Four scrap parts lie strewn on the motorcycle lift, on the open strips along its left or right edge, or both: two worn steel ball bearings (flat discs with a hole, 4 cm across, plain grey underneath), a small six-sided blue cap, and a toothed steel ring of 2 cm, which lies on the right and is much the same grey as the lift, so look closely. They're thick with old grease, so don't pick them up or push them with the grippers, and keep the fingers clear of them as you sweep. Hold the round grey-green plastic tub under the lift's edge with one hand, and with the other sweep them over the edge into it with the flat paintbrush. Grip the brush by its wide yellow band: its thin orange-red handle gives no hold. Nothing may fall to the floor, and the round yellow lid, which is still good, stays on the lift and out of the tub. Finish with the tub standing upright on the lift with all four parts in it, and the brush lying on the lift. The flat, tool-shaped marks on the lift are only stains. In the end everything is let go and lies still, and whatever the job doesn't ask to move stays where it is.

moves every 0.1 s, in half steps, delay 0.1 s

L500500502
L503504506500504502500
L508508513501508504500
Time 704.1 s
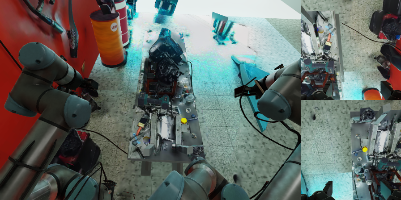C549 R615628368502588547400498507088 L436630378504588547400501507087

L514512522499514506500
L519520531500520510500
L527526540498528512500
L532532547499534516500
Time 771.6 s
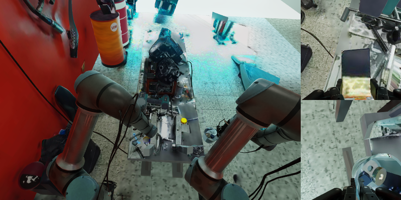C549 R635756387477597503405477522008 L492763421495597522598500522053

R496494501
R498496500
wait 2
R488500502 L500504500
R476504504 L500506500
R464506506 L500510500
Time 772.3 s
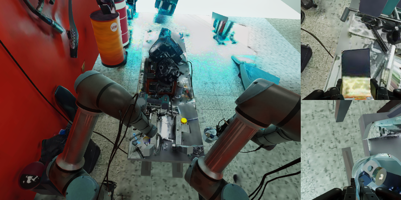C549 R634756387477597503405477522008 L492763421495597522598500522053

R459508509 L500514500
R455510508 L500514500
R453510508 L500516500
R452512506 L500516500
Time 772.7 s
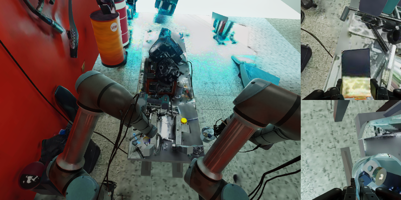C549 R630756388477597504405477522008 L492764421495597522598500522053

R452512506 L500516500
R452512506 L500516500
R452512506 L500516498
R451512508 L498516498
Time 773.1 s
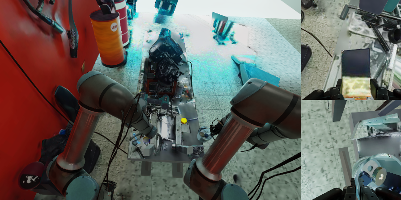C549 R624757389477597504405477522008 L492766421495597522598500522053

R451512508 L498516498
R451514508 L500516500
R450514506 L500516500
R450514506 L500516500
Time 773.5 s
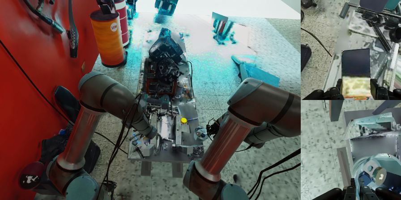C549 R618759390477597504405477522008 L492768421495597522598500522053

R452512506 L500516500
R456514505 L500524500
R462516504 L500534500
R470516503 L500534498
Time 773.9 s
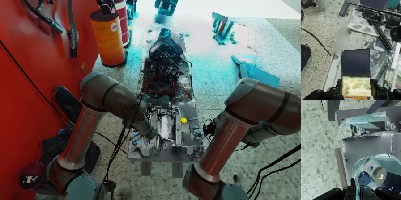C549 R612760391477597504405477522008 L493770421495597522598500522053

R478524502 L498538498
R486532500 L498542498
R492532501 L500538500
R496530501 L500532500
